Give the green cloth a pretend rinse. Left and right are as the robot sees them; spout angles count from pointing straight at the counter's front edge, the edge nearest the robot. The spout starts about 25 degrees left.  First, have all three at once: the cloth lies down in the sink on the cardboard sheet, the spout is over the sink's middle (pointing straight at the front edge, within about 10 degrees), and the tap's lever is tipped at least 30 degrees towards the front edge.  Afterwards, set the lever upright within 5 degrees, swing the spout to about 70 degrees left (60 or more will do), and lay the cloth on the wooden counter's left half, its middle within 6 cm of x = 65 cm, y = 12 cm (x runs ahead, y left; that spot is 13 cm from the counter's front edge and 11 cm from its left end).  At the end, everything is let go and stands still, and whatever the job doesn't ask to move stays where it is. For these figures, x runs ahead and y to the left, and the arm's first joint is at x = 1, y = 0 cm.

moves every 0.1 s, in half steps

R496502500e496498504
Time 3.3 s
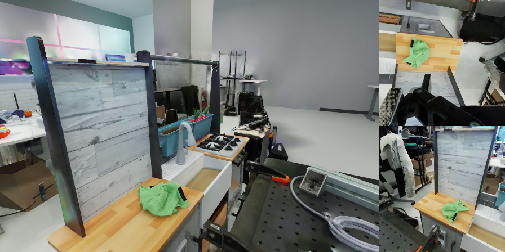C516 R529463353474596491468483407084e637398281

R486508503496498500500e485492513
R468518507492498502500e469482527
R445530512488496501500e448472546
R423544519482494503500e423462565
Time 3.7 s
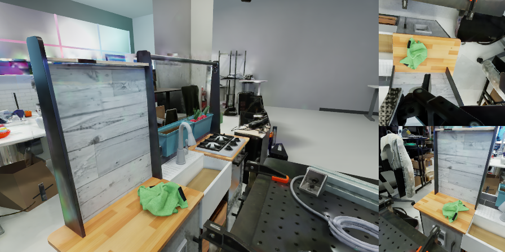C516 R526466352474596488468479408084e634396284

R405558526480494503500e396458581
R388576537478494501500e370458592
R380596545478496499500e343462599
R374616552480496497500e321474602
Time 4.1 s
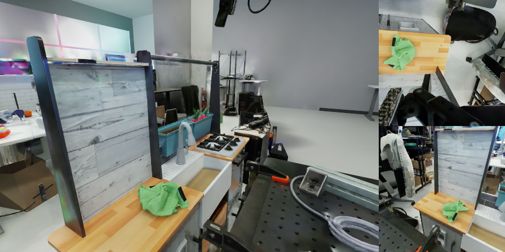C516 R514475354473594478469470410084e622391293

R371638558484498495500e301490597
R375658564488500491500e288508591
R383676569494502490500e276530580
R393694573499502488500e273552570
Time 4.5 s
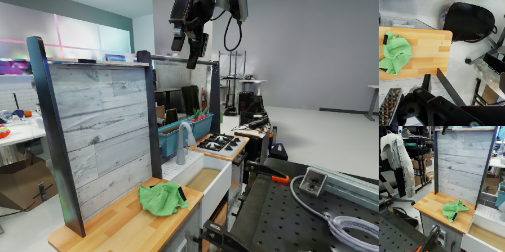C516 R496501361475592471466463413084e591391307

R408706578505502486500e273576556
R424710581513500483500e278596536
R440710585519498481500e289614519
R454704586525496481500e306628505
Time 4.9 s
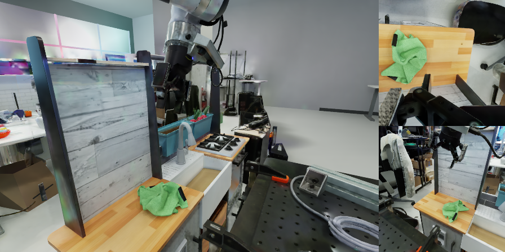C516 R488528369482595473462468413084e565400313

R468696587527494481500e324636494
R480682585531492481500e347642483
R490662582531490483500e369640478
R495640578531488485500e391634473
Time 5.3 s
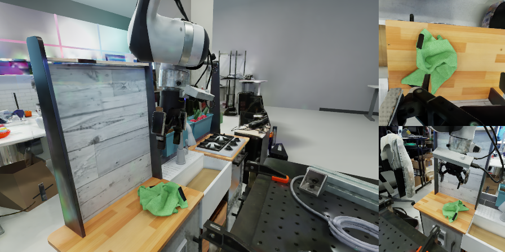C516 R486559379493599486461484409084e541420311

R499616572529488487500e411622472
R499592564527488489500e431606473
R498568554520488493500e449586478
R494542540516490495500e467560484
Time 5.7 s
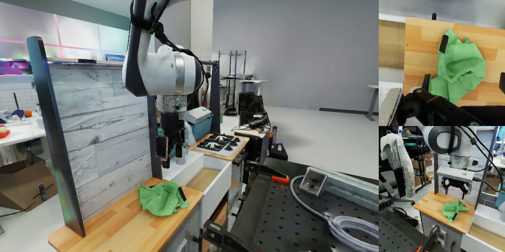C516 R488574386500600497464497407084e531434308

R491520530510492498500e480536491
R489506520506496500500
R487496515
R489494512
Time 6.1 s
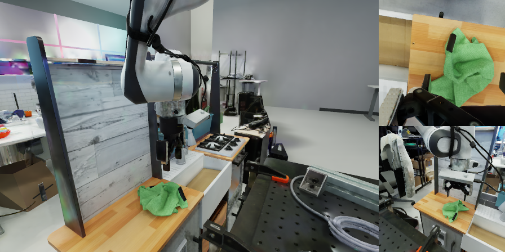C516 R488576388501600500465500406084e529438307

R492496508
R494498506
R496498504
R498500504
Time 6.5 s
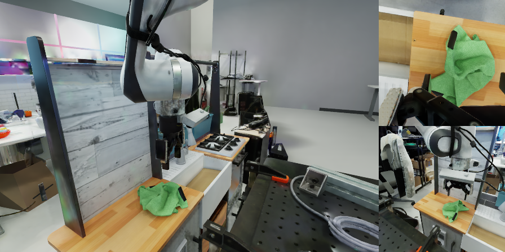C516 R487575389500600500466500406084e529438307

hold
hold
hold
hold
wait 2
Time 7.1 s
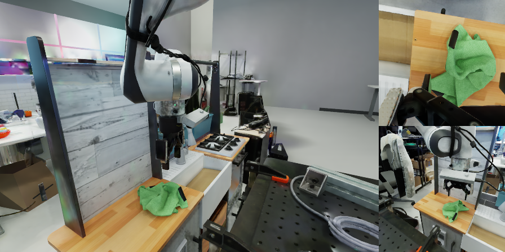C516 R487576390500600501466501406084e528439307

R504528498500500502477
R506558498500500502477
R510584500500500500480
R512602505502500500489
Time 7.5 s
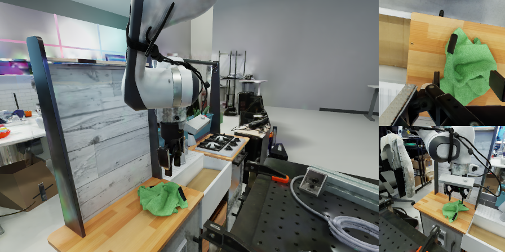C516 R488580388500600500466500406063e527441307

R510608510
R505596512
R499582512
R493568512
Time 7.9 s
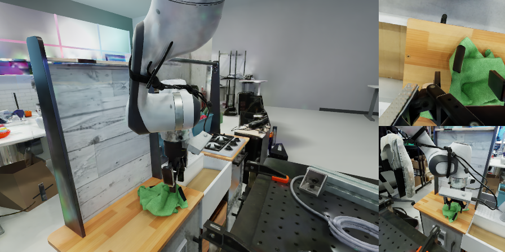C516 R491595388501600500466501406061e525451310

R490562510
R488562509
R490546508500502504460
R490530508500502504460
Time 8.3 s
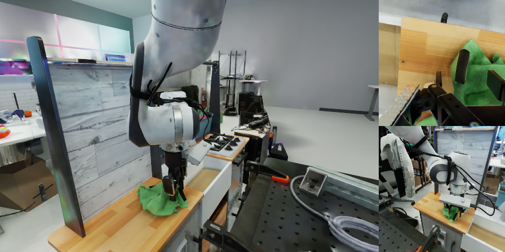C516 R491603389501600500466501406059e524458312

R490514508500502504460
R490506508500502504460
R496506506500502504460
R498508504500502502467
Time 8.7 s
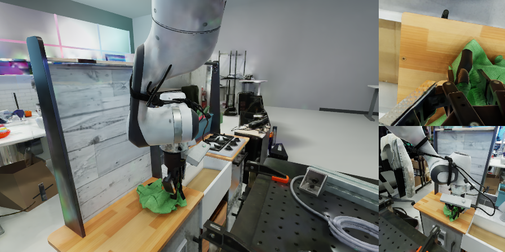C516 R490604390500600500466500406031e524459313

R500508500500502502469
R500506500500502502469
R500504498500500500469
hold
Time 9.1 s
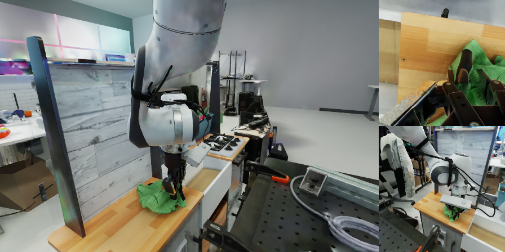C516 R490605390500600500465500406031e524459314

hold
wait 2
R506460494
R512420491
R523382487500506500490
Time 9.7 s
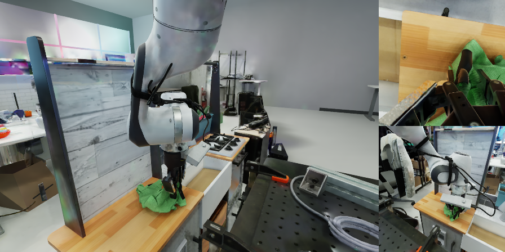C516 R489603390499600501466501406031e525457314

R533350485500512500490
R545336482498526498490
R553336476496538498490
R547378470494534498490
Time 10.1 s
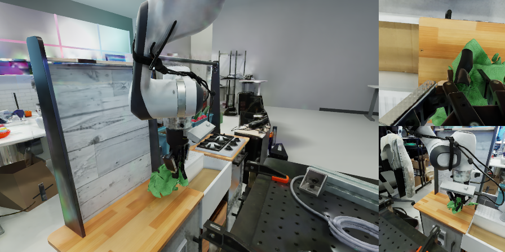C516 R491586393499600504459503409030e527445310

R537420468492524498490
R529456469492514498490
R525474475494510496490
R521478481496508496490
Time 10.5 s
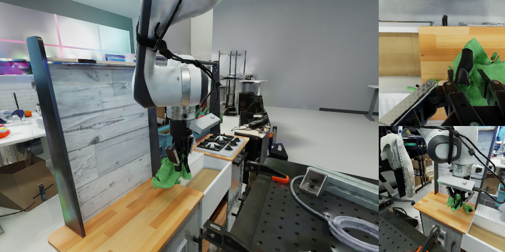C516 R495579391499600502452501412030e529438308

R515478483496506496490
R509476484
R504480490
R502486494
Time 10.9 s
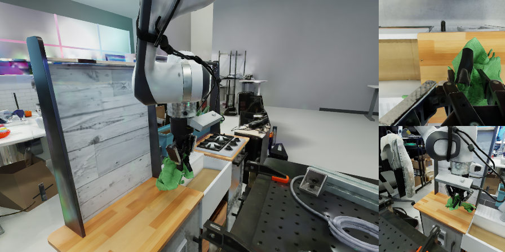C516 R496576389500600501450501413030e529436306

R502494498
hold
R500502502
R498504504
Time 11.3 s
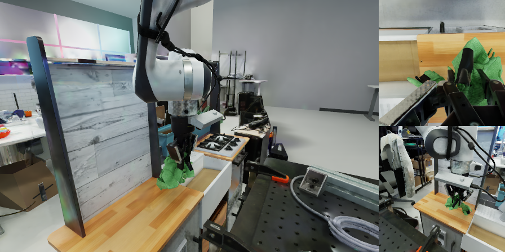C516 R496576388500600500450500414030e530435306

R498504504
R498504504
R498504504
R498504504
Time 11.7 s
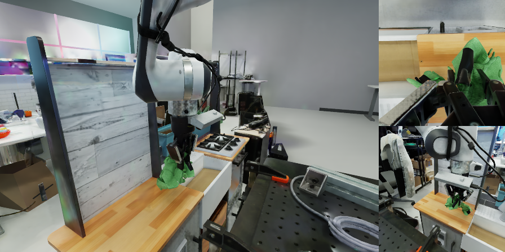C516 R496576388500600500450500414030e530435306

R498504504
R498504504
R498504504
R498504504
R515506529502514504490
R530510553504528508490
R530512555504528508490
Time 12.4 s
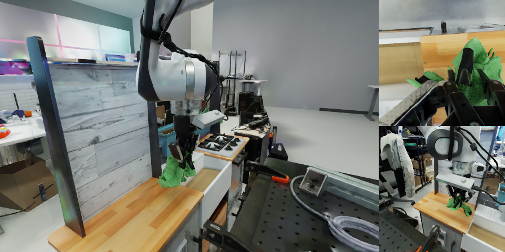C516 R499576391499600500445500417029e530436308

R537518568506536510490
R535524572506542510490
R521522557506534508490
R519534561507532512490
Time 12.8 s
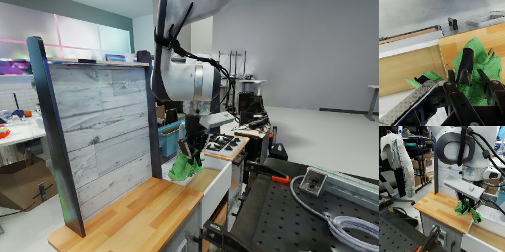C516 R505578400496600501431498427029e531437314

R517542567507534516490
R519546567507532516490
R523556573507532516490
R522562579509532518490
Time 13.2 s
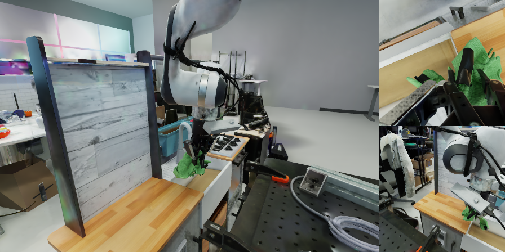C516 R509583409489599504420494440029e531442321

R521564577509530518490
R522564581509528516490
R524562585509526514490
R524558585511524515490
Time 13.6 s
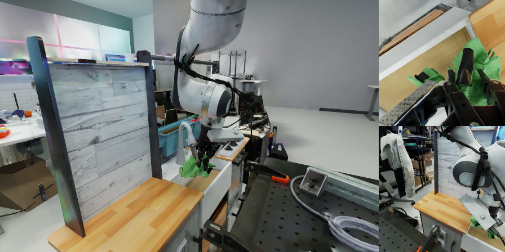C516 R513590418483598508413489452029e533448330

R526552589512520509490
R528548593512516505490
R530544597510514500490
R519534573510512500490
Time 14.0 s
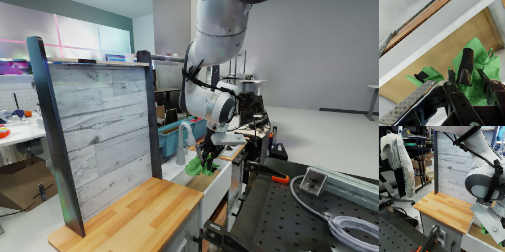C516 R519597432481597513409487460029e535456338

R521534573508514500490
R525534577508514498490
R530534587510516498490
R525530569508512496490
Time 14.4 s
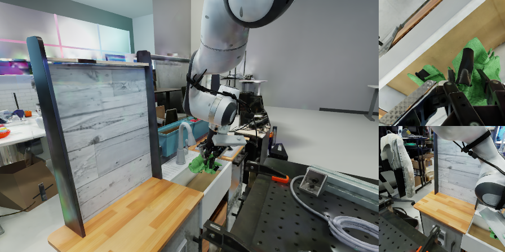C516 R522600442481597516407488465029e537463343

R523542567506516494490
R521552567506520490490
R499556526505518488490
R481558485503516486490
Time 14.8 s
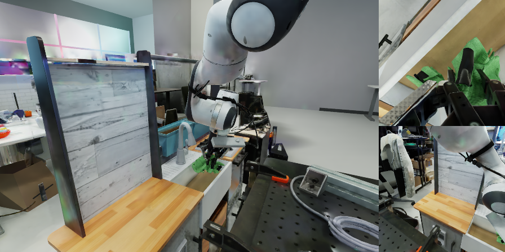C516 R525604448485597519404490472029e539470346

R470552459501512486490
R461544442503510484490
R461538434503510482490
R469532439503510482490
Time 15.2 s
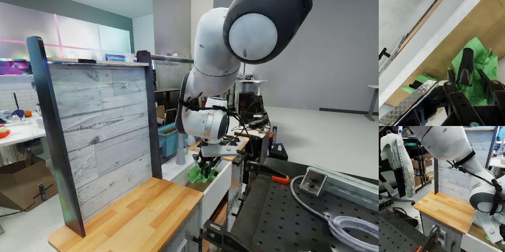C516 R517611438491598516403495478029e535475340

R480534445501512482490e474524455
R492532456499514482490e482524465
R500530466499514484490
R503522480501512488490
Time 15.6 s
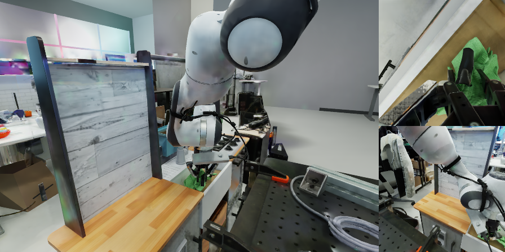C516 R514616431500599515401502483029e532478334

R501522482498510490490
R499522486498508490490
R499520486498508490490
R499520488498508490490e500516498
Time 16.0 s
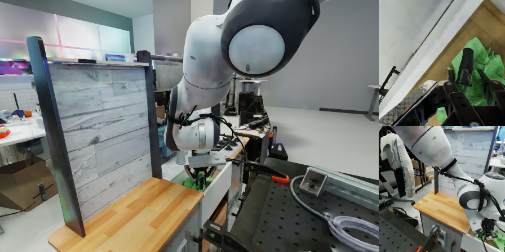C516 R513618428504599513401506487029e531480333

R499520486498506492490e502514500
R497520486498506492490
R495520486498506496490
R497520488498506496490
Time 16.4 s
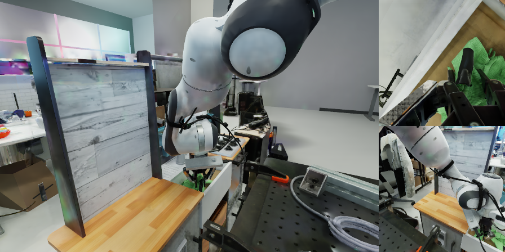C516 R512619427507599513401509490029e531481333

R498516490
R500514492e504506506
R500510494e504504506
R500510494
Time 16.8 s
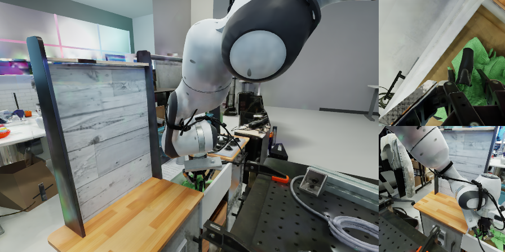C516 R512620426509599512401510490029e531482333

R498508498
R500506500
R500504502
hold
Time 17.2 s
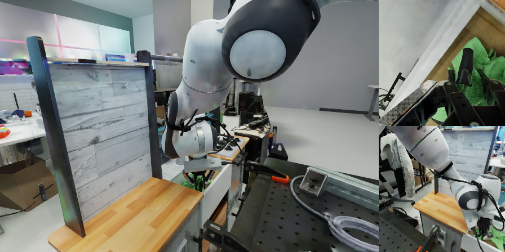C516 R512621426509599512401510491029e532482333

hold
hold
R500500500500500500521
R500498500500500500521
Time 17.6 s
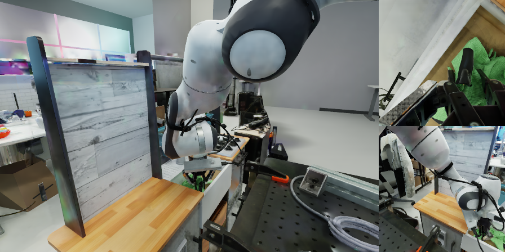C516 R512621426509599512401510491029e532482333

R500498500500500500521
R500498500500500500514
R500454496499504512506
R498412492499510524500
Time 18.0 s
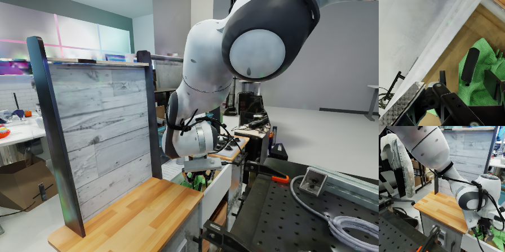C516 R512620427507599513401508493050e532480334

R497390486500516536478
R497380478500518544478
R497384468498518548481
R500392462500518548490
